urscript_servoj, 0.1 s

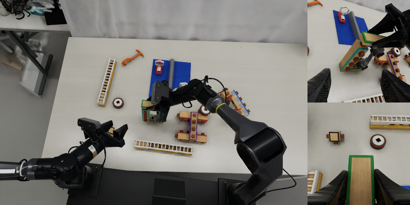R joints 36 109 -76 54 47 -89, 286 71 176, -2 71 -70, 100 3 1, 31. L joints -81 30 -14 62 50 -109, 171 176 217, 76 -44 -48, -24 -87 42, 62. Camera -38 35 950, 39 3 -92, 11 -99 2
servoj([0.6362, 1.8991, -1.3227, 0.9447, 0.8170, -1.5526]) # right
rq_move(175) # right
servoj([-1.4164, 0.5274, -0.2488, 1.0790, 0.8717, -1.9061]) # left
rq_move(96) # left

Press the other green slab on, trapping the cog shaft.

servoj([0.6355, 1.9029, -1.3220, 0.9479, 0.8166, -1.5594]) # right
rq_move(255) # right
rq_move(94) # left
